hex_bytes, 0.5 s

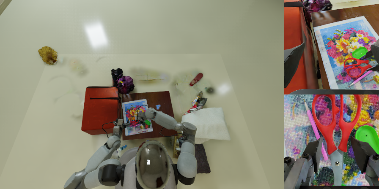R -42 1399 364, -43 90 -2, -5 0 100, 42. L -169 1202 344, 11 59 80, 99 0 -14, 92. Camera 1445, 1 90 44, 100 -1 0

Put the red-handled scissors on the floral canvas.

94285593484180C78DFFF800800800800800800000
